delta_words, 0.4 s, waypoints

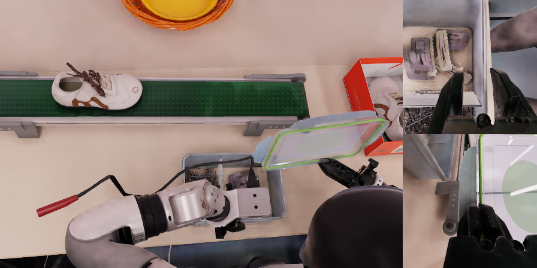R 323 729 277, -83 10 55, -3 -99 14, 2. L 174 802 184, 56 83 2, 5 -1 -100, 27. Camera 852, 11 91 40, 99 -12 0

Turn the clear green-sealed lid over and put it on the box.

R right 1 tipaway 0 close 2 L left 39 up 73 away 20 tipnear 1 tipright 4 open 1
